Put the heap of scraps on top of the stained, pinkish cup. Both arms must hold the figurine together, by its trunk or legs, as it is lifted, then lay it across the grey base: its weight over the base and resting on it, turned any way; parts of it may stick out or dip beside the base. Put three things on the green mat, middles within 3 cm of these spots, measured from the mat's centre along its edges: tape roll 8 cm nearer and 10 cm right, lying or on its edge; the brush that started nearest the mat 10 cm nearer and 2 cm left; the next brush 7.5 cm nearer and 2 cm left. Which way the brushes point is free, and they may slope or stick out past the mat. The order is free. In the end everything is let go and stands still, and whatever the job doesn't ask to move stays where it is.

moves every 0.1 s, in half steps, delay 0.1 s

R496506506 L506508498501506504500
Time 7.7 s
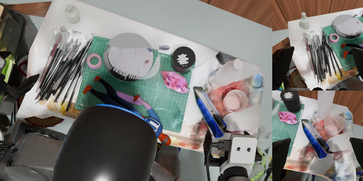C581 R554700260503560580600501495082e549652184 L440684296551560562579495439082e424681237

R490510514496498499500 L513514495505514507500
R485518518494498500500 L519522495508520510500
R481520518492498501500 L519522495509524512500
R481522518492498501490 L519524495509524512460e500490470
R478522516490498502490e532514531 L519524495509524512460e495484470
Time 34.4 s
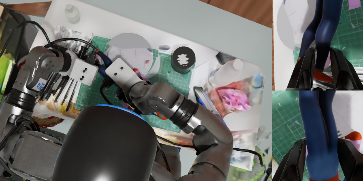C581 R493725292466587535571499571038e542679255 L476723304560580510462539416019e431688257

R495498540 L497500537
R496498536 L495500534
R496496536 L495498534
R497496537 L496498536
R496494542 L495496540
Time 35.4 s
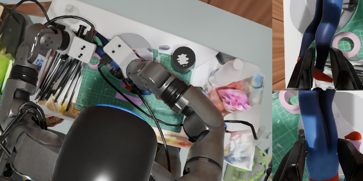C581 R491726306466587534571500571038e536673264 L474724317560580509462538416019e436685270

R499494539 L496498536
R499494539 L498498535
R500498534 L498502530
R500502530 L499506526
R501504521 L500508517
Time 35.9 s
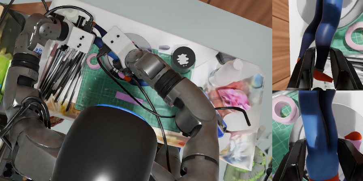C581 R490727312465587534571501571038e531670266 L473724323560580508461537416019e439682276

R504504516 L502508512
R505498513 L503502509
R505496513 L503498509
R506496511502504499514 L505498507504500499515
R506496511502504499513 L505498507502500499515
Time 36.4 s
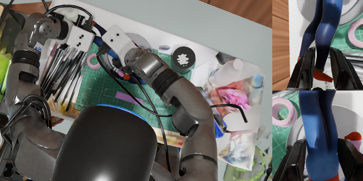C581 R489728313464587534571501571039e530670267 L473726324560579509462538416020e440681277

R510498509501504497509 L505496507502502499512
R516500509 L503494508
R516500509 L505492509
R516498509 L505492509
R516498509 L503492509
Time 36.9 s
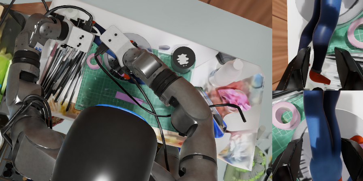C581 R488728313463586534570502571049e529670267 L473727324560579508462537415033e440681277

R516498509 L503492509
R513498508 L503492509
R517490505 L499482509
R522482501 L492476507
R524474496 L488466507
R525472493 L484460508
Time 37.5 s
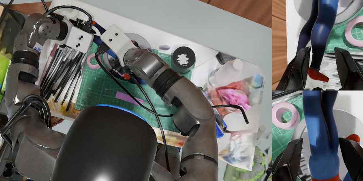C581 R489726313464586535570501571049e531670267 L472726323559580507461537416033e439681277

R523470492 L483460506503498497500
R523470492 L484462504501498496500
R525472493 L486468497492498490500
R528472494497502497500 L484474491485500488500
R532474495496500495500 L483482483477500485500
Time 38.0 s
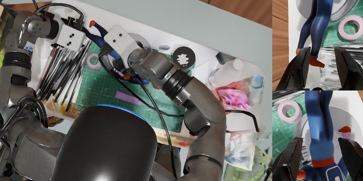C581 R492720310464586535570501571049e536669266 L468721321561579504462534414033e436680276

R535476496495500493500 L485484482476498485500
R537478497495500493500 L486488479475496484500
R538480495495500493500 L486488479475496484500
R540484492495500493500 L489490481477492483479e495484508
R537484491496500495500 L491490480477490483479e491486503
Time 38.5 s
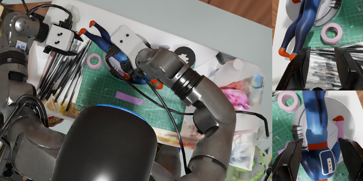C581 R497716307466589531568501573049e541666266 L464720315569572489466518408030e436679277

R537486491496502495500 L491494476475488484487
R539486490498502494500 L495496474474486482500
R538490488498502494500 L492496477477480485500
R540492488498502494500 L491494482480478486500
R540494488496502495500 L496490482483474487500
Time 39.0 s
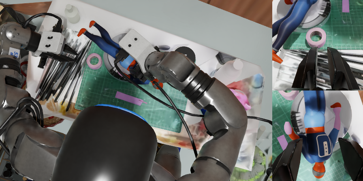C581 R503714304468590528567501575049e546665264 L462721308577561483477501403013e433679273

R540494488496502495500 L498490488484470486500e463492462
R539494486496502495500 L500490487487468488500e456486456
R537494484496502495500 L502492487487466488500
R537494484 L506496483488462490500
R538496486497502497500 L504494488491458493500
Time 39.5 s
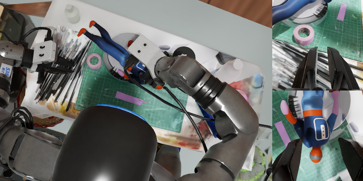C581 R509713300470592526565500576049e551664262 L460722301584554492500486401013e425678263

R539496486499502496500 L504492492494456496500
R539496486498502494500 L502492495497454497500
R539496484498502494500 L501492496498454501500
R539496484496502495500 L501494496499454504500
R539498484496502495500 L501496496500454506500
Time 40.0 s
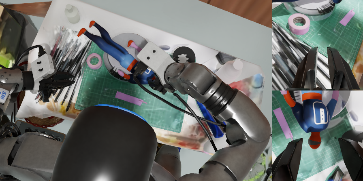C581 R515713295471593524564500577049e556662258 L460724294582554516532478408013e419675248

R539498484496504495500 L501498496501454508500
R539498486498504494500 L500498494500454511500
R541498485498504494500e525476480 L498500494500454513500
R539496486e525474480 L497502491499456515500e508500446
R539498484497502497500 L496506489500456517500
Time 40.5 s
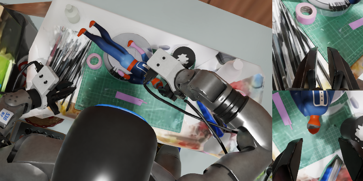C581 R521712291473594522564500577049e560660254 L460725291568561540563478425013e417672237

R535496485 L491508486500458523500
R539496486498502494500 L488510483499462528500
R540496488500502494500 L488512479498462529500
R540496488498502494500 L489514476496464529500
R543496489500504494500 L486514473496464529500
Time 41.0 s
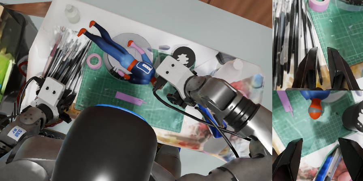C581 R526712286474595519562502579049e564656250 L459727286543571556586488450013e421673227

R541496489500504494500 L485514471496468529500
R531498493501504496500 L489510481497478520500
R532498495501504496500 L495504491498492513500
R532496495501504496500 L495500498500498506500
R537496495500504494500
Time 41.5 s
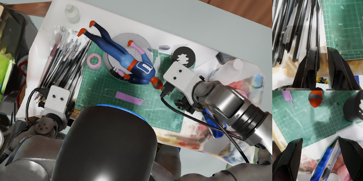C581 R531711283474595518561502579049e567654246 L458730282522578559594499466013e425675222

R532496495498504494500
R533496497500504494500
R533496497500506494500
R530496500501506496500
R529496498501506496500
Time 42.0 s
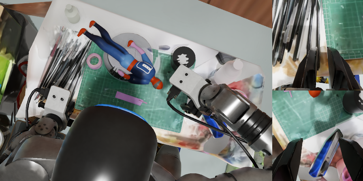C581 R534711281476596516560502580049e568652244 L458730282522578559594499466013e425675222

R530496500501504496500
R529496498501504496500
R526498501501506496500
R526498501500506494500
R526498501500506494500
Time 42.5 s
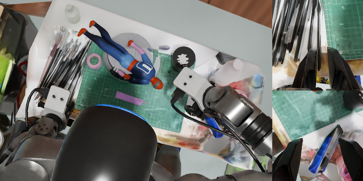C581 R536710279476596516560502580049e569650242 L457730282521578559594500466013e425675222

R528496501500506494500
R529496502502506495500 Le492496507
R527496503502506495500 Le491494510
R527496503502506495500
R526496501501506496500 L501504497
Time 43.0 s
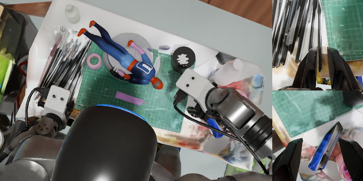C581 R538710278476596515559502580049e570649240 L457729283521577560594501466013e424675223

R526496501501506496500 L501504497
R526498501500506494500 L499504498
R526498501500506494500
R526498501500506494500
R526496501501506496500
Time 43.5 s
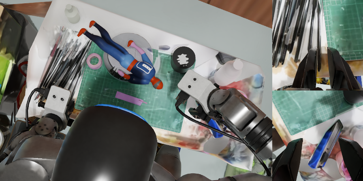C581 R539710277477596515559502581049e570648239 L457729283521577560594501466013e424674223

R523498504502506495500
R521498505502506495500
R519498506501506496500
R519498506501506496500
R519498506501506496500
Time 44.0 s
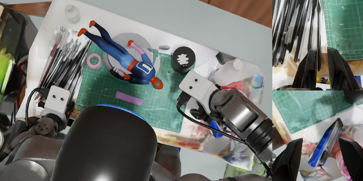C581 R539710277476596514559503581049e570648239 L457730282521577560594500466013e424674223

R520498508502506495500
R520498508502508495500
R520498508502508495500
R519498506501506496500
R519498506501506496500
R519498506501506496500
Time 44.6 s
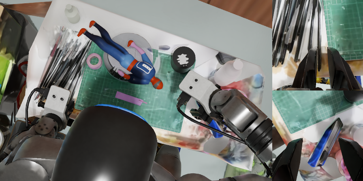C581 R540710277477596514559502581049e570648239 L457730283521577560594500466013e424674223

R520498508502508495500
R520498508502508495500
R520498508502506495500 L500506506
R519498506501506496500 L500512513500502500500
R519498506501506496500 L500520517
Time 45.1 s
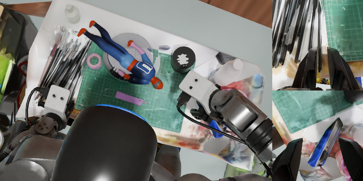C581 R540710277477596515559502581049e570648239 L457730284521577560594501466013e424675224

R519498506501506496500 L501522515
R520498508502508495500 L501518508
R520498508502508495500 L503516508
R520498508502508495500 L503516509
R517498506501506496500 L505514509
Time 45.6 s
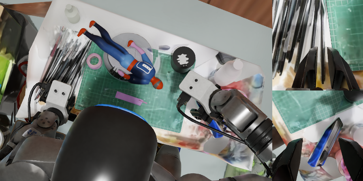C581 R540710277477596515559502581049e570648239 L457733287521577560594501466013e425678227

R517498506501506496500 L504514505
R519498506501506496500 L503508501
R519496506501508496500 L500504500
R519496506501508496500 L499502498501502502487
R520496508501508496500 L499502498501502502487
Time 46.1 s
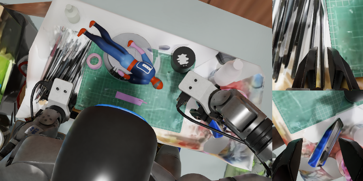C581 R539710277477596514559502581049e570648239 L458735288522577559594500466009e425680228

R520496508503506497500 L499502498501502502495
R520496508502506495500
R520496508502506495500
R520498508501506496500 L499496496
R520496508502508495500 L499492496
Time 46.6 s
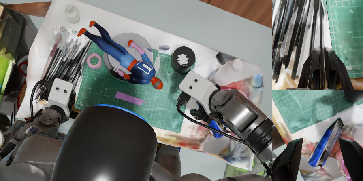C581 R540710277477596514559502581049e570648239 L458735288522577560594500466005e425680228

R520496508502508495500 L498484494
R520496508502508495500 L501476496
R520496508501506496500 L501470496
R520496508501506496500 L501470496
R520496508502506495500 L498470494
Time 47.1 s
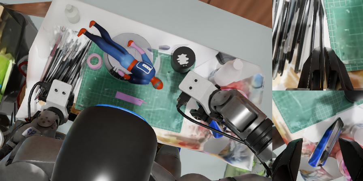C581 R539710277477596514559503581049e570648239 L457732286522578559593501464005e424678227

R520498508502508495500 L498470494
R521498510502508495500 L501480497
R520498508502508495500 L503488501
R520498508502506495500 L501494502
R520498508501508496500 L501496502
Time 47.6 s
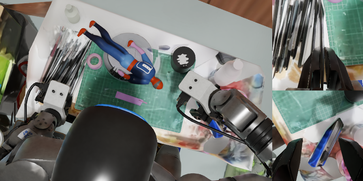C581 R539710277477596514559502581049e570648239 L457728285522578559593501464005e423675226

R519498506501508496500 L503496501
R519498506501508496500
R522496507502506495500
R521496505501508496500
R520496508502508495500
R519496506502506495500
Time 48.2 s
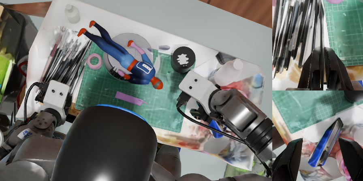C581 R540710277477596514559502581049e570648239 L457728285522578559594501465005e423675226

R519496506502506495500
R520496508501506497500
R520498508501508497500
R522498509502508495500
R522498507502508495500
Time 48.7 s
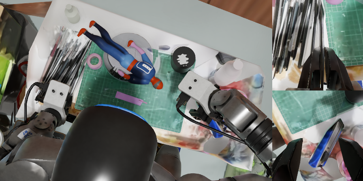C581 R539710277476596514558503581049e570648239 L457728285522577559594501465005e423675226

R522498507502508495500
R522498507501508496500
R522498507502508495500
R522496507502508495500
R520496508502508495500 L499496492500514500496
R520496508501506496500 L498494484500526500496
R520496508501506496500 L500490477502540499496
R520496508502506495500 L501486478504544501496
R520498508502508495500 L504490477504548501496
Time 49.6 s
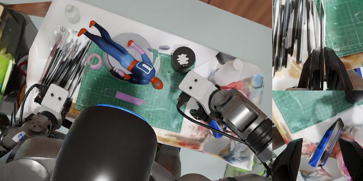C581 R539710277476596514559503581049e570648239 L457727281532578554587499450005e420669226

R520498508502508495500 L509492478504548501496
R520498508502508495500 L514496480504548501496
R519498506501508496500 L518498481503548501496
R519498506501506496500 L524504483503548501496
R519498506501506496500 L525508482501548502496
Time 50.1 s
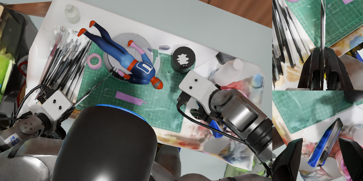C581 R540710277477596514559502581049e570648239 L461725276549577540564499423005e415663230

R520498508501506496500 L528510488501548502496
R520498508502508495500 L528512488501546502496
R520498508502508495500 L527514492501544502496
R520496508502508495500 L525516493499544503496
R519496506501506496500 L525518497499544504496
